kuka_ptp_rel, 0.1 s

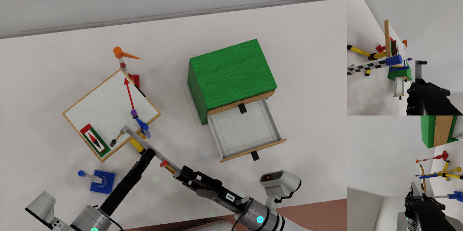R joints -4 108 17 55 24 77 -88, 235 -23 224, 64 73 24, 2 29 -96, 37. L joints 9 -84 146 112 -43 14 -58, 284 39 245, 65 -72 -24, -1 -32 95, 12. Camera 171 13 935, 25 -6 -97, -23 -97 0

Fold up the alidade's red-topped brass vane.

R: PTP_REL {A1 0.48, A2 0.52, A3 0.27, A4 0.59, A5 0.23, A6 -1.14, A7 -0.03}
R: GRIP(38.3)
L: GRIP(0.0)
